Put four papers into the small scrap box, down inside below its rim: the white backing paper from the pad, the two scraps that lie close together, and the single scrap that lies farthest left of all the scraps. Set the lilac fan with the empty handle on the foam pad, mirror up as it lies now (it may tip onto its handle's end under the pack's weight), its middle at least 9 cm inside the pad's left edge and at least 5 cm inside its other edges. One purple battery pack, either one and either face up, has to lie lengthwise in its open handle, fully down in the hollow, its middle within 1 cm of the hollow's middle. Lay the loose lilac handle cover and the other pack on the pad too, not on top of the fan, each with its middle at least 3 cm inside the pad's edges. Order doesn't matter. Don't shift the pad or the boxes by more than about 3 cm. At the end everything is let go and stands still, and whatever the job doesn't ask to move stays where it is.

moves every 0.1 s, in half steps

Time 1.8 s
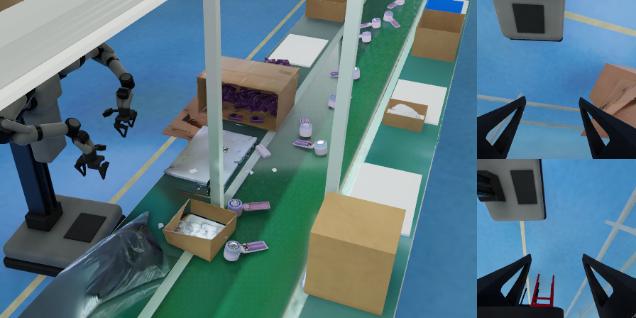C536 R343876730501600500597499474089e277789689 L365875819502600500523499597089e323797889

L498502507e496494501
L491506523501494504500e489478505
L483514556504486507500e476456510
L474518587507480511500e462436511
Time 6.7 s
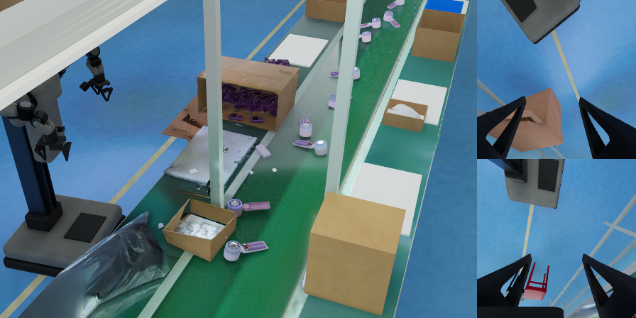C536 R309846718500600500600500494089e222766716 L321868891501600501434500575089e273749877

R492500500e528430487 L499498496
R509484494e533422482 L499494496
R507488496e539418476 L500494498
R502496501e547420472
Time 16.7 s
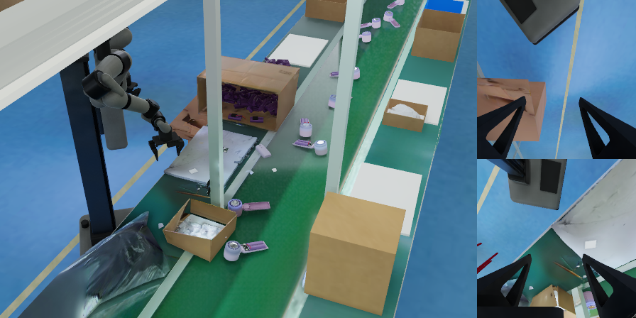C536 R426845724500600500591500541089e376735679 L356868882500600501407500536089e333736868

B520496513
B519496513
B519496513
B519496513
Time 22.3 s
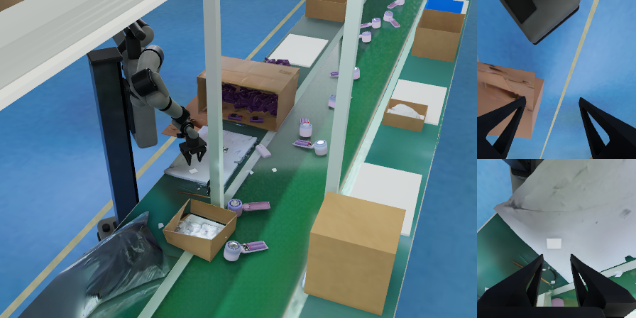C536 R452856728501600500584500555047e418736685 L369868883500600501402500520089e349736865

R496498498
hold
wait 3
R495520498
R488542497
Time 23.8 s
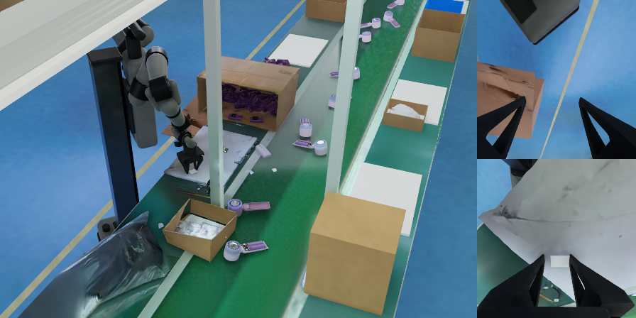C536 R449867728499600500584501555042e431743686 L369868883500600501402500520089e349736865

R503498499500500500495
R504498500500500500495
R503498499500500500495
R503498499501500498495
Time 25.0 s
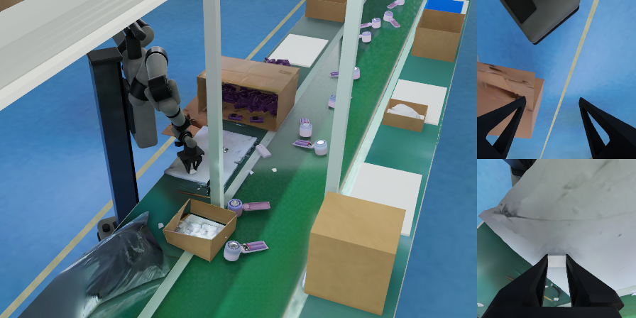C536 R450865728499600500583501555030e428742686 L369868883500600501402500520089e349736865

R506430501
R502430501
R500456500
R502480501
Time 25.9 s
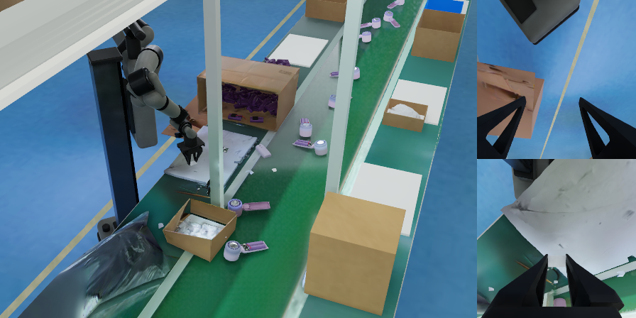C536 R450855728500600499584500555030e414735685 L369868883500600501402500520089e349736865

R498496504
R501496503
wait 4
R497494472500506500500
R494490445500512500500
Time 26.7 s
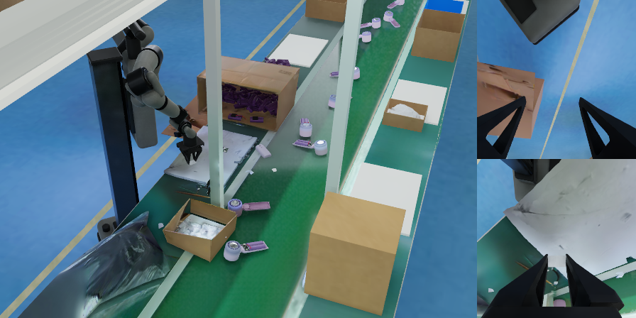C536 R449854727500600501584500554030e412735686 L369868883500600501402500520089e349736865

R495488421498518499500
R498488416496520498500
R498486420499518497500
R497486422499518497500
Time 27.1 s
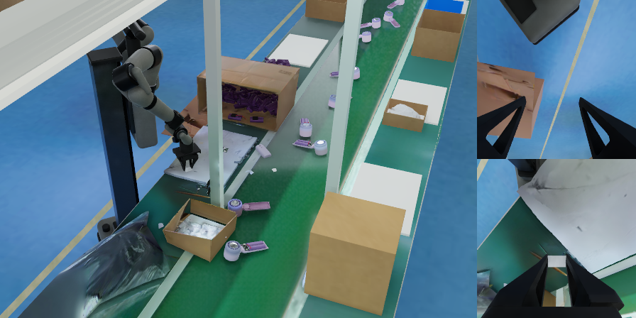C536 R447853712498600500589501545030e401731687 L369868883500600501402500520089e349736865

R501486422497520497500
R501486424499518497500
R501486422499518497500
R500484421499518497500e488482512
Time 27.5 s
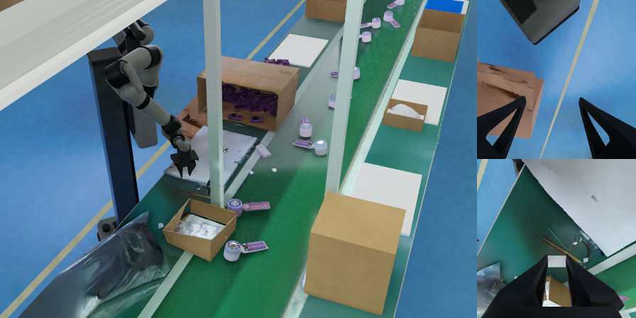C536 R446851698499600500594501535030e395729689 L369868883500600501402500520089e349736865

R499484423499518497500e493482510
R492488422498518499500
R491488422498520499500
R498484425499518497500
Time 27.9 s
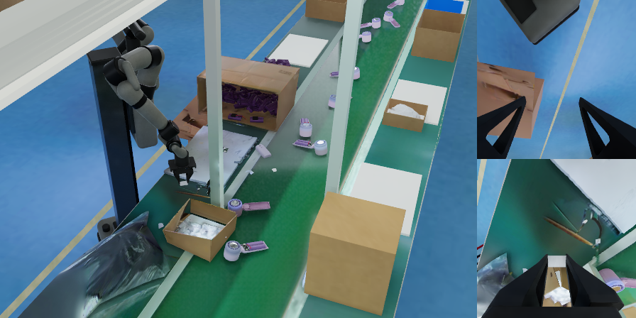C536 R445849685499600500597501525030e394728691 L369868883500600501402500520089e349736865

R498484425499518497500
R496486424499518497500
R497484422499516497500
R499484423498516499500
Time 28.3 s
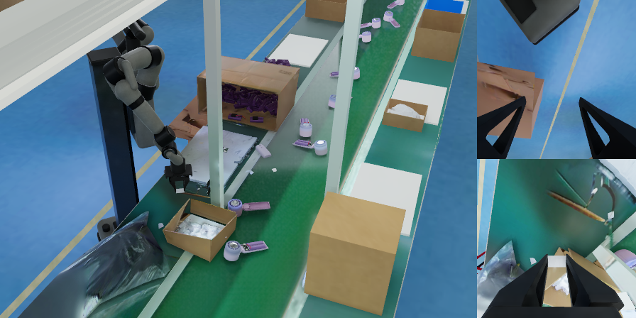C536 R443847670499600500599501514030e394728691 L369868883500600501402500520089e349736865

R502486425499516497500
R506488431499514497500
R513490431497514497500
R518490434496514494500
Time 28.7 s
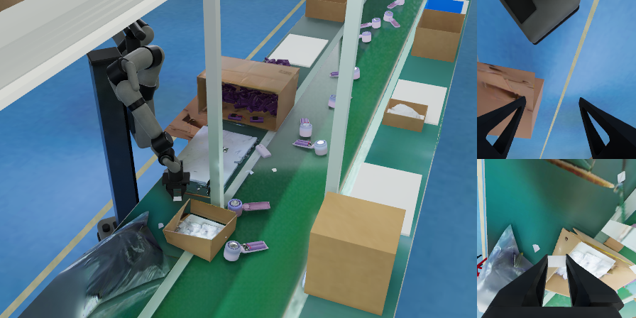C536 R443846656500600498600500503030e398729689 L369868883500600501402500520089e349736865

R526492435495512491500
R529494434495512491500
R537496435493510490500
R534498438493510490500
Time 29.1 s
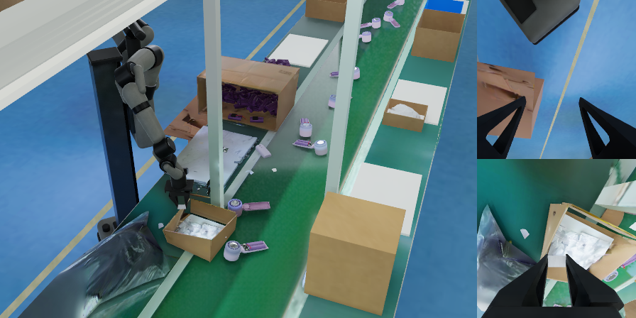C536 R448844642506600494600494496030e405731687 L369868883500600501402500520089e349736865

R532508446493508490500
R530516452494508493500
R523532468497504497500
R521536481
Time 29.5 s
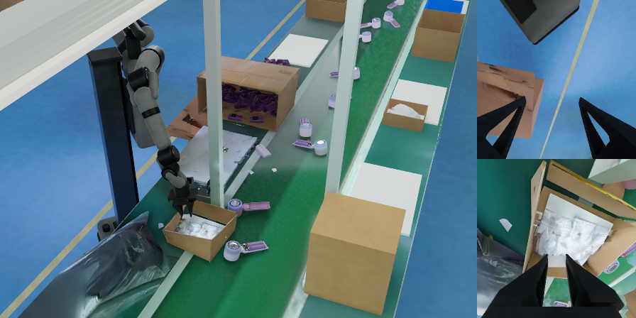C536 R453849634510599490599489491030e416735686 L369868883500600501402500520089e349736865

R515534491500500500500
R511528494
R505524493
R502520495
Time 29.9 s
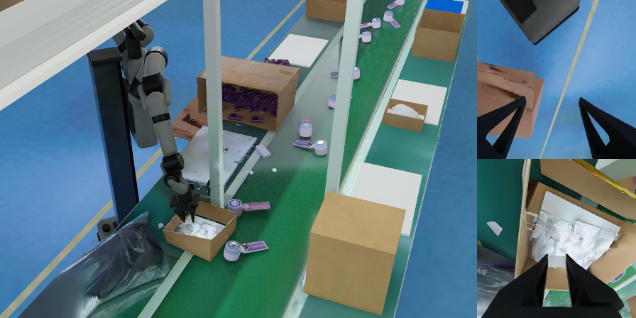C536 R455854633510599491599489491030e426740686 L369868883500600501402500520089e349736865

R504516495
R502512495
R502510496
R502508495
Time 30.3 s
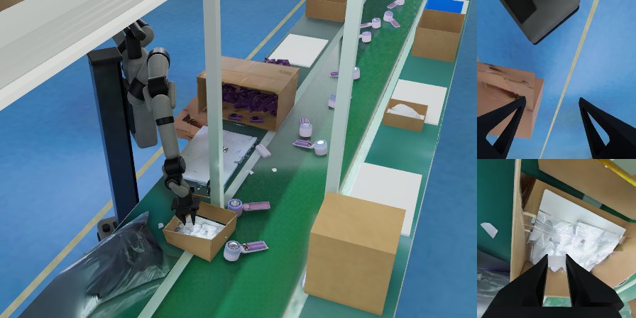C536 R455857633510599491599489491030e429743686 L369868883500600501402500520089e349736865

R504510495
R502510495
R502504496
R502500496
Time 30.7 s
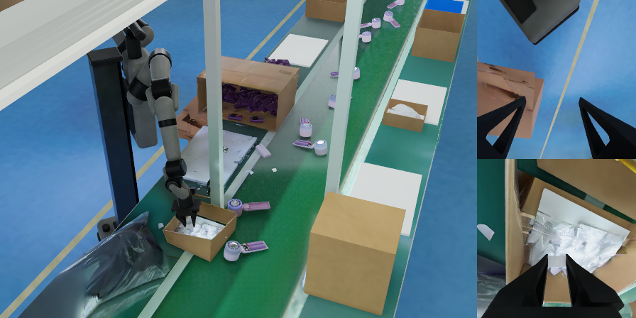C536 R455859633510599491599490492030e432745686 L369868883500600501402500520089e349736865

R502498496
R502496496
R502496495
R502496495
R503496497
hold
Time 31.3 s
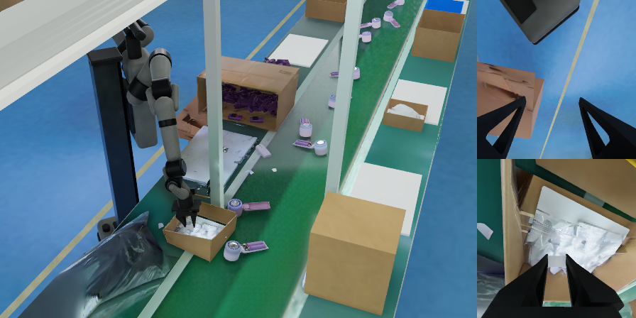C536 R455859632510599490599489491030e432745686 L369868883500600501402500520089e349736865

hold
R500498500498500499516
R500498500500500500516
R499498502500500500510
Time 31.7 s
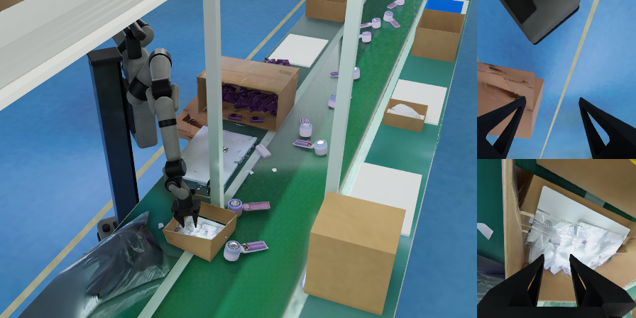C536 R455859632510599490599489491044e432745686 L369868883500600501402500520089e349736865

hold
hold
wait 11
R497468503502498501500
R495440507502496501500
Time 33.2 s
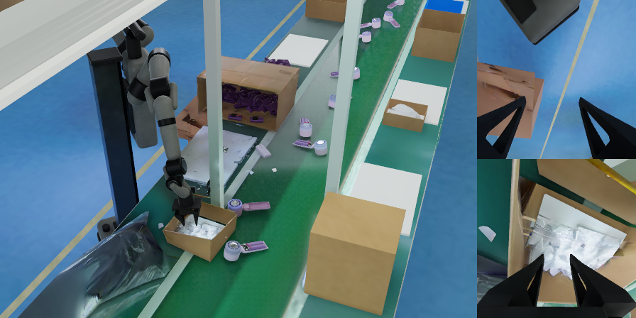C536 R455857635509599492599491493044e428742686 L368868883500600501402500520089e349736865

R490424507500496500500
R486428507499496497500
R485450528501496498500
R476466540500496500500e428464510
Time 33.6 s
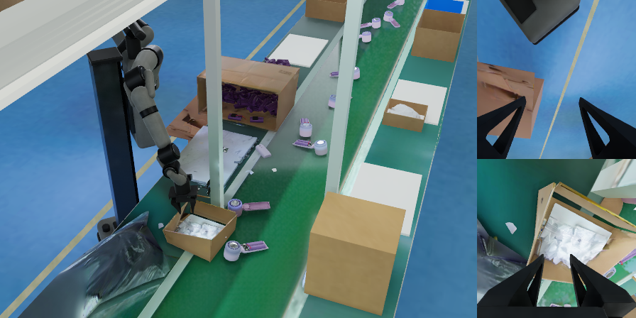C536 R452847638508599492600491497044e412734686 L368868883500600501402500520089e348736865

R470482552500496500500e441468515
R461490555499496502500
R460496557500496504500
R469494554499496502500
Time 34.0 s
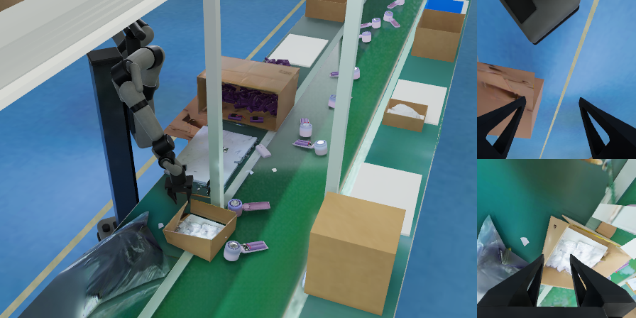C536 R447846652509599494600491501044e400729689 L368868883500600501402500520089e348736865

R485496559499496502500
R496494559501496503500
R511494559499494502500
R518496558499494502500
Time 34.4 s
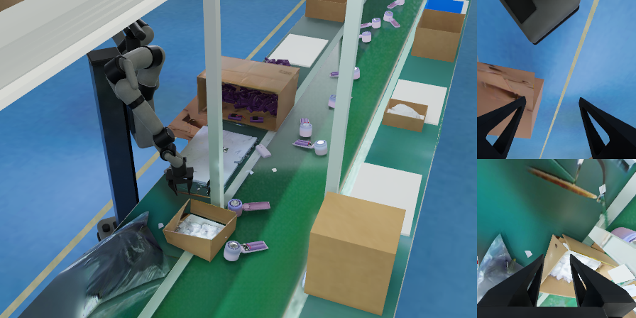C536 R447846664508600495600492504044e394727691 L368868883500600501402500520089e348736865

R521498562501494503500
R524496559499494502500
R525498561499494502500
R527498562499494502500
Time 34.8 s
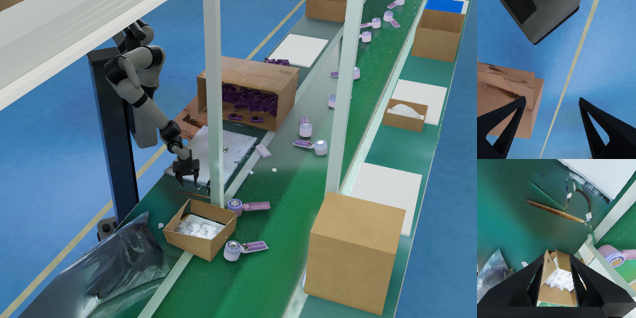C536 R452846678507600496599493508044e395727691 L368868883500600501402500520089e348736865

R528498560501492503500
R533500565501492503500
R539502561501492503500
R543504561501492503500
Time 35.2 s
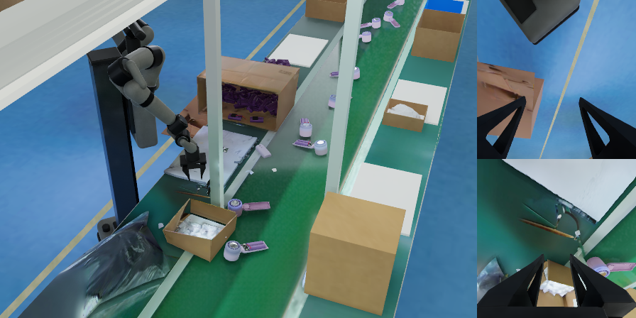C536 R458847690506600496599495512044e399728689 L368868883500600501402500520089e348736865

R548504554501492503500
R551506553503492503500
R558508547503492503500
R561510545501492503500
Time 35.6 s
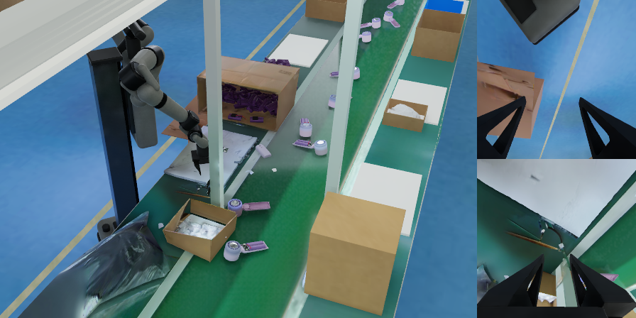C536 R469848700505600498598496517044e409731687 L368868883500600501402500520089e348736865

R561512540501494503500
R558514537501494503500
R560514537501494503500
R560514537501494503500
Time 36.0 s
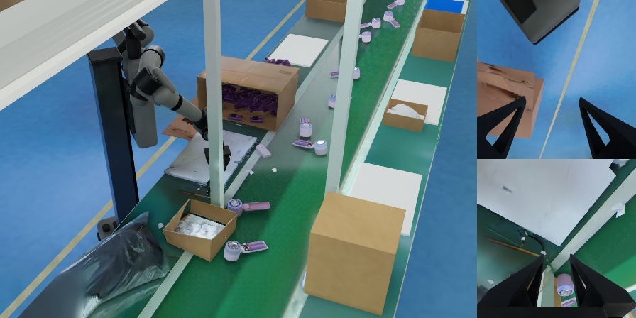C536 R482850707505600498598496521044e422735686 L368868883500600501402500520089e348736865

R561514540501492503496
R559514539500492504500
R558514541502494505500
R560514542503494503500
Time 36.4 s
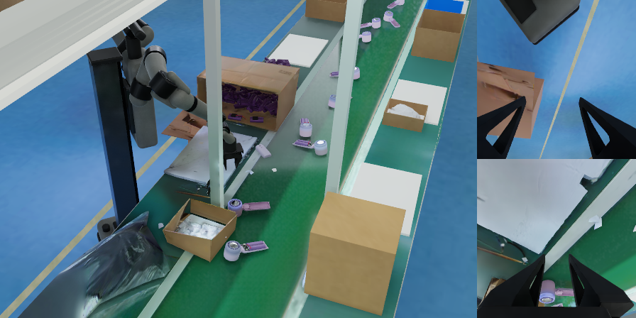C536 R494853715503600499597497525041e434740688 L368868883500600501402500520089e348736865

R559514539501494503500
R558514541501494503500
R553512539503494503500
R545512533503496503500
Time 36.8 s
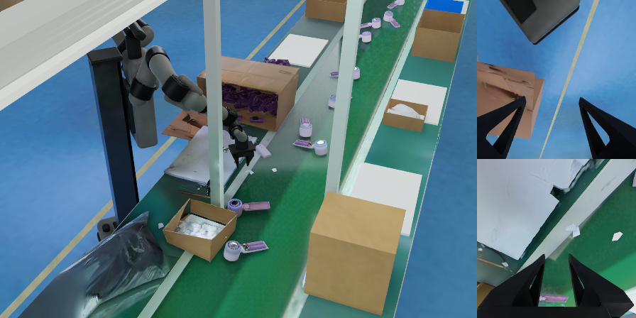C536 R506855722503600499596498529041e444745691 L368868883500600501402500520089e348736865

R535510524500498504500
R519506517
R518504514501498503495
R519504513502498501495
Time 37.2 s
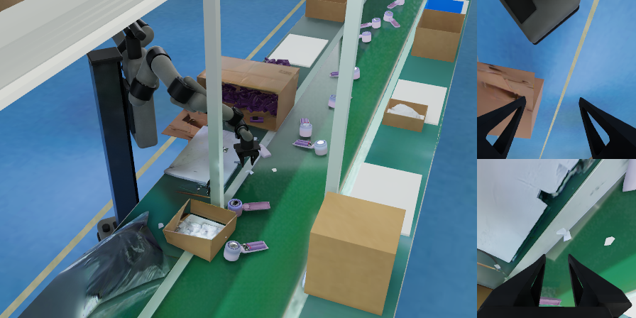C536 R509856724501600499595499530039e448748693 L368868883500600501402500520089e348736865

R520504513
R513504515
R513502510
R512502507501498503500
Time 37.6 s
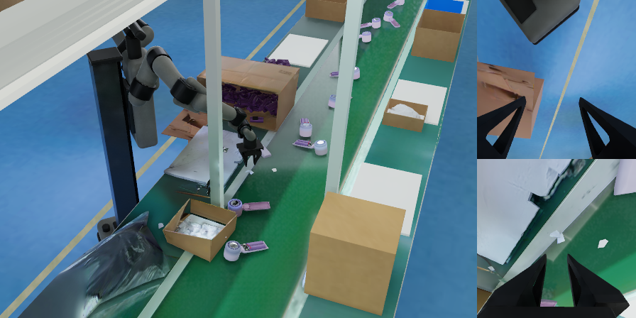C536 R513857726501600500595499530036e450749694 L368868883500600501402500520089e348736865

R512502507
R510502507
R509502509
R508500506
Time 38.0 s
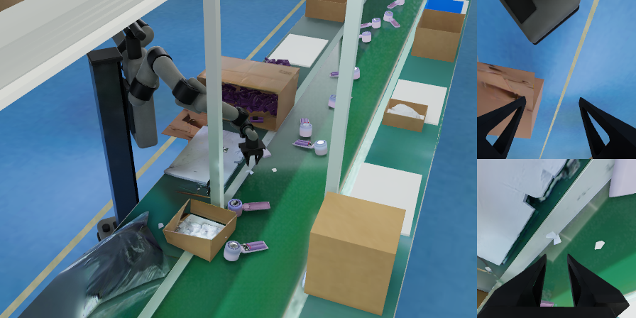C536 R515857728501600500595499531036e452750695 L368868883500600501402500520089e348736865

R505500502
hold
hold
hold
hold
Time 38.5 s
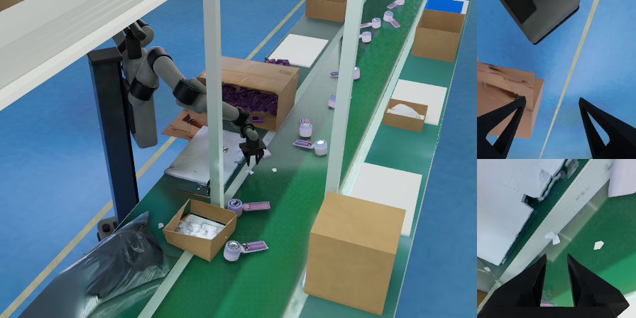C536 R515857728501600500595499531036e453751695 L368868883500600501402500520089e348736865

hold
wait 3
R498516504
R498532505500498500500
R495538507
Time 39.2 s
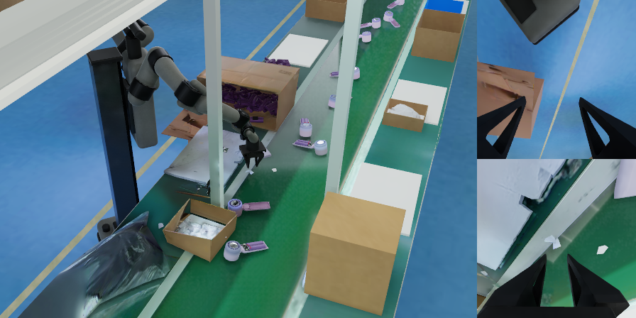C536 R515862729499600500595501531036e454753696 L368868883500600501402500520089e348736865

R498530504498498499495
R502522501498498499495
R504516502
R503512499
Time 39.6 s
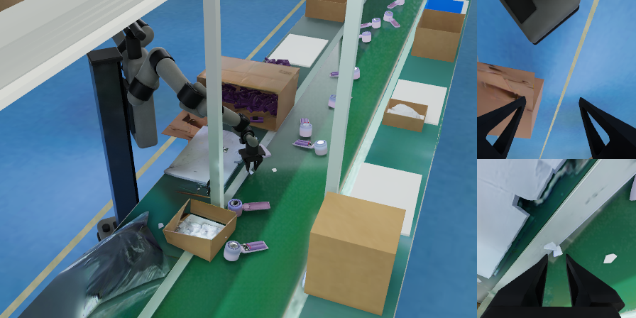C536 R514866729498600499595502532031e456756697 L368868883500600501402500520089e348736865

R504510502
R504508500
R504508502
R504508500
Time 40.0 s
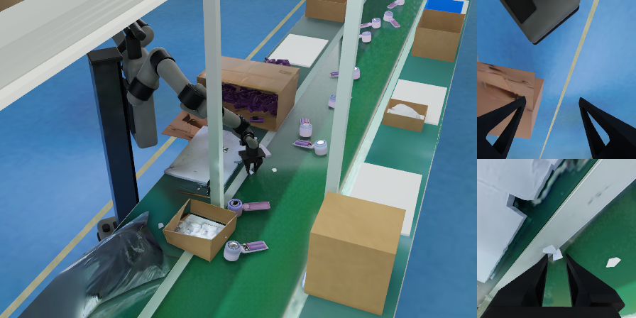C536 R514869729498600499595502532031e457757697 L368868883500600501402500520089e348736865

R504508500
R503504499
hold
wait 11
R499502497500500500495
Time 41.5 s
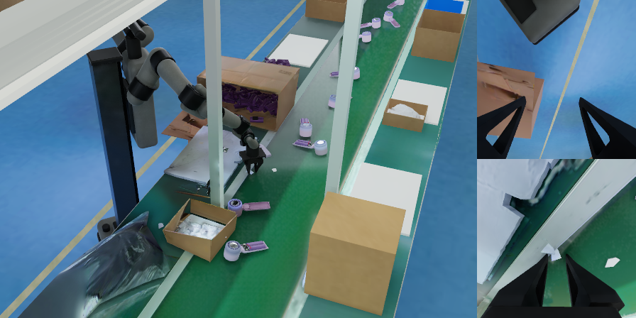C536 R515869729499600500595501532030e457758697 L368868883500600501402500520089e349736865

R499502497500500500495
R496504498500500500495
R496502498500500500495
R498500499500500500495
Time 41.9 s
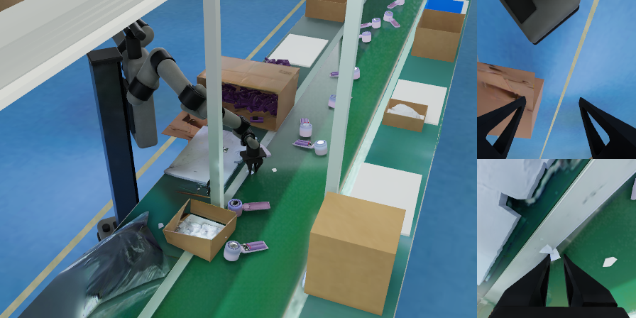C536 R516869729500600500595500532022e457758698 L368868883500600501402500520089e349736865

R498498499500500500495
R498498499500500500495
R498498499500500500495
R498498499500500500495
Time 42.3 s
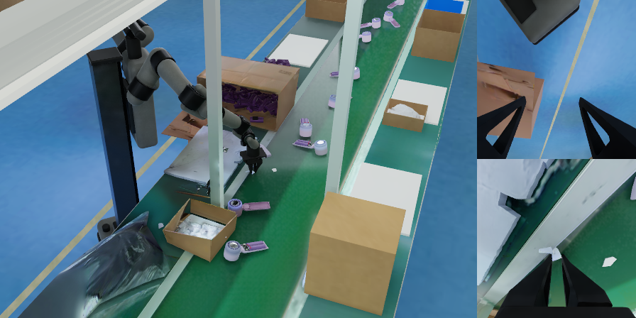C536 R516869729501600500595499532016e457758697 L368868883500600501402500520089e349736865

R498498499500500500495
R498498499500500500495
R498498499500500500509
R500494500
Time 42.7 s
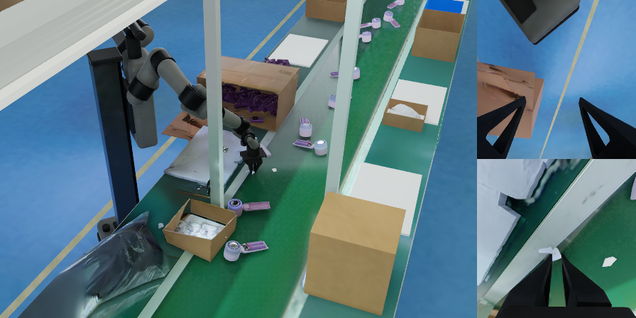C536 R516869729501600500595499532016e457758698 L368868883500600501402500520089e349736865

R504490500
R515484500
R525476502
R518456499
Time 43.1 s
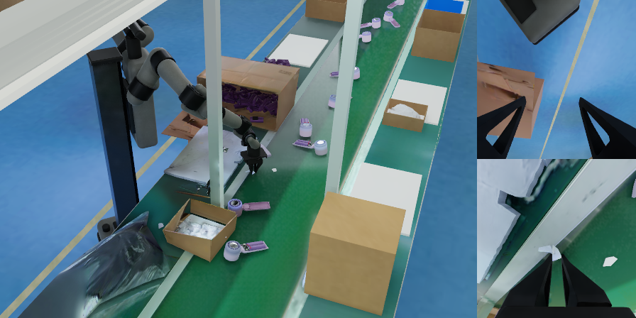C536 R516869729499600500595501532016e457758698 L368868883500600501402500520089e349736865

R514434502
R510420507
R508420497
R506448496
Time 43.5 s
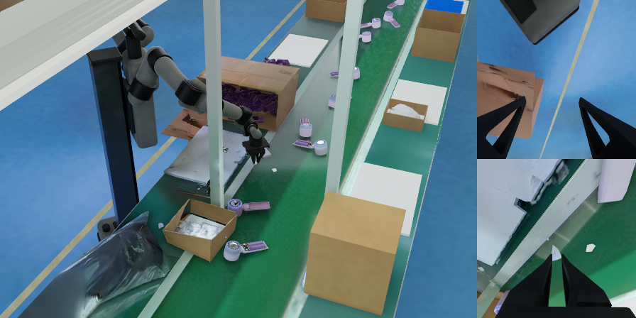C536 R519856730501600500594499533016e454752696 L368868883500600501402500520089e349736865

R502476496
R496492498
R496492498
R496492500
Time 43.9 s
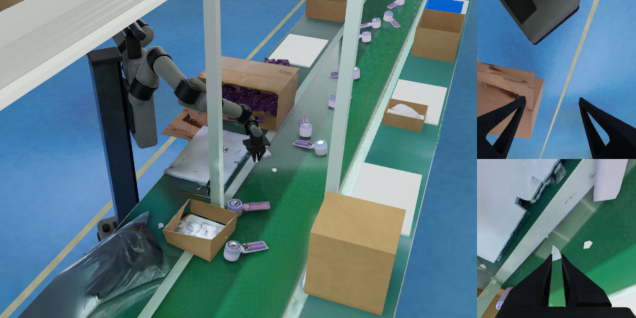C536 R519854730501600501594499533016e454751696 L368868883500600501402500520089e349736865

R498492499
R498494499
R500494500
R500496500
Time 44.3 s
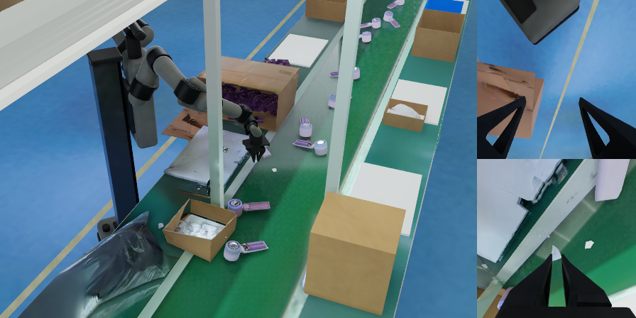C536 R519854730501600501594499533016e454751696 L368868883500600501402500520089e349736865

R502496501
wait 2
R476494485
R452490470
R442488459
R447484457
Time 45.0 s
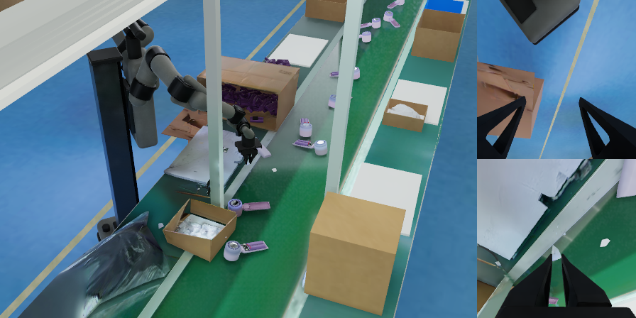C536 R509854725499600500595501532016e447746692 L368868883500600501402500520089e348736865

R447484461
R446486463
R448486459
R448486459
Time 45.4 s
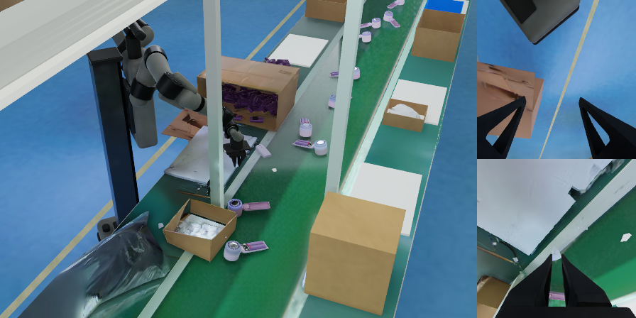C536 R497852718499600500595501532016e437741689 L368868883500600501402500520089e348736865

R446486459
R448484459
R447484461
R447486461
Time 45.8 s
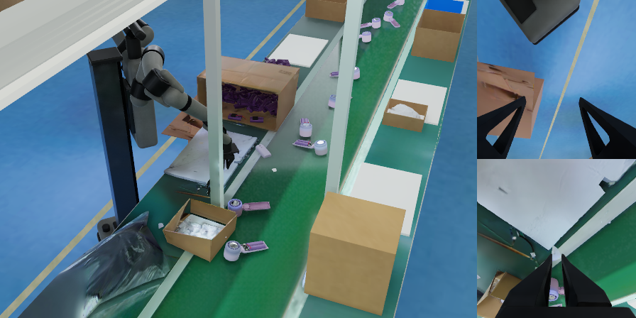C536 R486850711499600500595501532016e428737686 L368868883500600501402500520089e348736865

R445486461
R446486459
R448486459
R445486461
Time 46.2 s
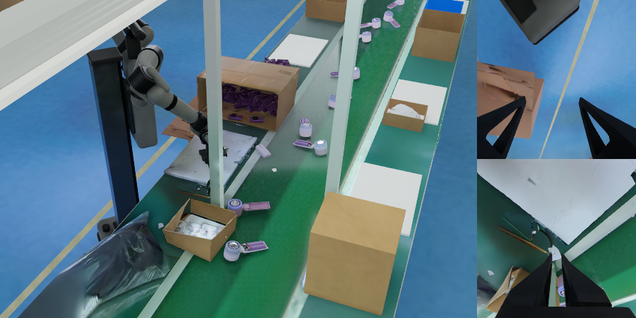C536 R473849702499600500595501532016e414733686 L368868883500600501402500520089e348736865

R445486461
R446486459498502499500
R452488455
R455490454499504497500
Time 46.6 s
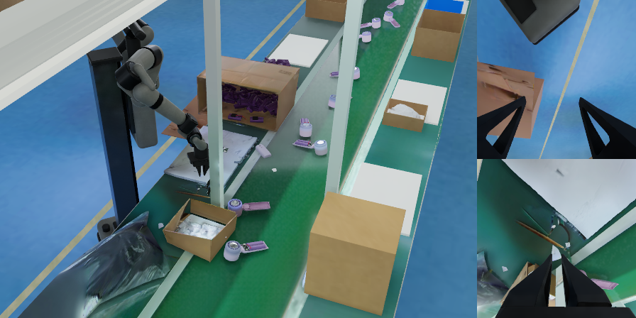C536 R462847695499600500595501531016e403730687 L368868883500600501402500520089e348736865

R462492444499508497500
R463492435496510498500
R470492430496512498500
R469494432498514499500e491486509
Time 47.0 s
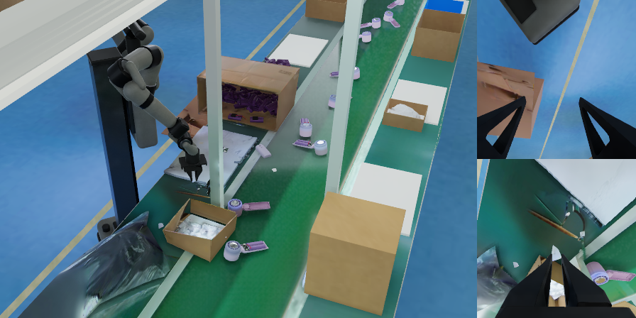C536 R456846685499600500597501526016e397729689 L368868883500600501402500520089e348736865

R473494427498516499500e499486506
R470496430500516500500
R478492427499514497500
R476492430498514499500
